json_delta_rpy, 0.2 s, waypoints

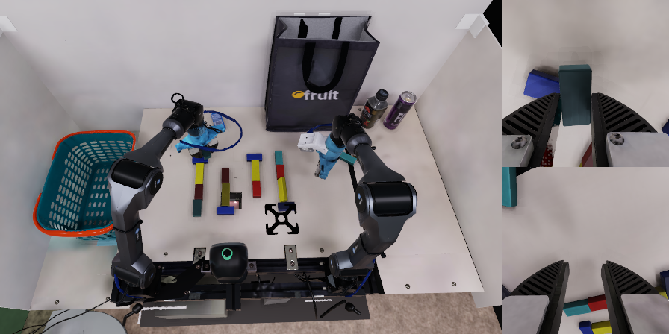R 325 -263 69, 7 5 -100, -93 35 -5, 38. L 403 123 50, 11 -7 -99, 41 -91 11, 26. Camera -158 -3 931, 49 -3 -87, -3 -100 2

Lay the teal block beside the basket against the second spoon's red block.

{"right": {"position": {"x": 45.3, "y": -66.1, "z": 9.5}, "rotation": {"roll": -3.8, "pitch": -1.7, "yaw": -7.9}, "grip": 0.41}, "left": {"position": {"x": -10.1, "y": -58.4, "z": 10.0}, "rotation": {"roll": 2.5, "pitch": -4.6, "yaw": -22.6}, "grip": 0.00}}
